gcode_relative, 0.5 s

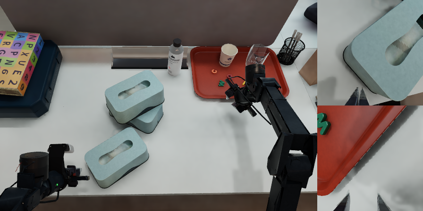R 541 -306 61, 41 14 -90, -69 -60 -41, 27. L 252 234 110, 54 -33 -78, -14 -94 31, 0. Camera 16 4 851, 54 -2 -84, -1 -100 2

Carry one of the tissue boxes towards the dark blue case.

T1 G91 G1 X-29.6 Y59.1 Z8.6 A-8.8 B-5.4 C32.8 S15.9
